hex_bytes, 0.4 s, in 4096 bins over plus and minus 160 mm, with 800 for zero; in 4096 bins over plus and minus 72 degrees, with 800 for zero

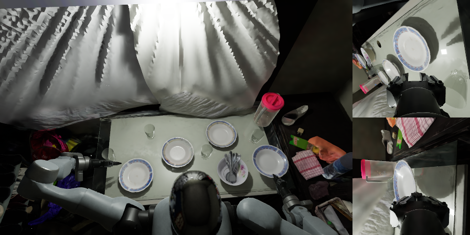R 560 1260 391, -4 52 85, 3 85 -52, 3. L -361 1225 455, 70 67 25, -71 65 28, 34. Camera 1352, -1 84 54, 100 1 0

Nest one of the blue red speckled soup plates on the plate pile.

7FD8047FC801800801FFFBFE9B375E8E77F5561A65
